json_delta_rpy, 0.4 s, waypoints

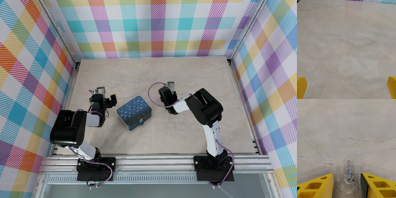R 443 -99 18, 83 -6 -55, -6 -100 1, 32. L 384 299 75, 88 8 -47, 12 -99 4, 94. Camera -165 9 966, 51 2 -86, -1 -100 -3

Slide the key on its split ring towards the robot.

{"right": {"position": {"x": -5.3, "y": -2.3, "z": -5.2}, "rotation": {"roll": 0.3, "pitch": 0.0, "yaw": 0.9}, "grip": 0.33}, "left": {"position": {"x": 0.0, "y": 0.0, "z": 0.1}}}
